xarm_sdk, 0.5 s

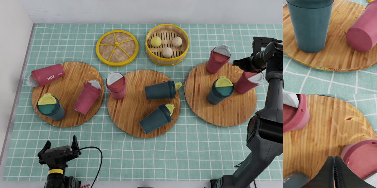R 471 -408 182, 36 -2 -93, -6 -100 0, 0. L 164 332 104, 90 15 -40, 20 -98 7, 100. Camera 6 1 969, 39 2 -92, 2 -100 -1
right.set_servo_cartesian([470.6, -408.1, 182.3, -179.8, -21.2, -3.7])
right.set_gripper_position(0)
left.set_servo_cartesian([163.6, 332.0, 104.4, 170.5, -66.3, 20.0])
left.set_gripper_position(850)

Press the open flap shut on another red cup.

right.set_servo_cartesian([506.1, -353.8, 213.2, -180.0, -28.4, -2.5])
left.set_servo_cartesian([163.7, 331.9, 104.6, 170.3, -66.3, 20.2])
